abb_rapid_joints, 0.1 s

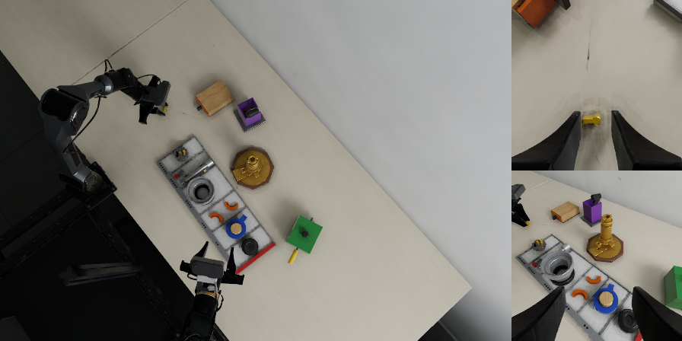R joints 34 48 -33 12 25 -15, 211 -136 259, 64 52 -57, 63 -78 -1, 62. L joints 27 112 -55 -38 39 110, 330 380 25, 25 -32 -91, -78 -63 1, 29. Camera 278 -204 1387, 12 16 -98, 79 -61 0
T_ROB_R: MoveAbsJ [33.7,47.5,-33.1,11.8,24.5,-14.9], vmax, fine, tool0;
T_ROB_R: g_MoveTo 62.3;
T_ROB_L: MoveAbsJ [26.6,112.5,-54.7,-38.4,38.9,109.8], vmax, fine, tool0;
T_ROB_L: g_MoveTo 28.9;

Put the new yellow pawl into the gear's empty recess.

T_ROB_R: g_MoveTo 62.5;
T_ROB_L: MoveAbsJ [26.0,113.5,-55.4,-38.2,38.0,109.8], vmax, fine, tool0;
T_ROB_L: g_MoveTo 30.0;
